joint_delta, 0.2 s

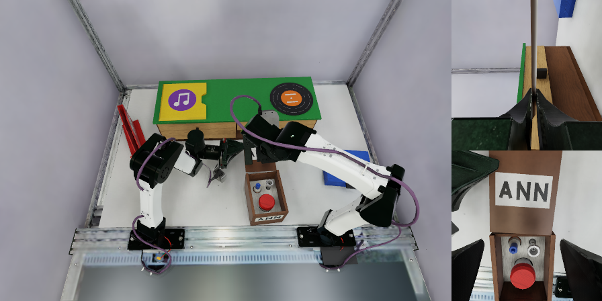R joints 56 84 86 -67 27 44, 223 -81 219, 56 5 -82, 10 -100 1, 91. L joints -27 116 41 71 70 94, 309 -21 127, -13 -99 -1, 1 1 -100, 5. Camera -178 35 956, 50 1 -87, -1 -100 -2

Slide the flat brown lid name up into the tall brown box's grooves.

R500500500500500500501 L487493489505491492495
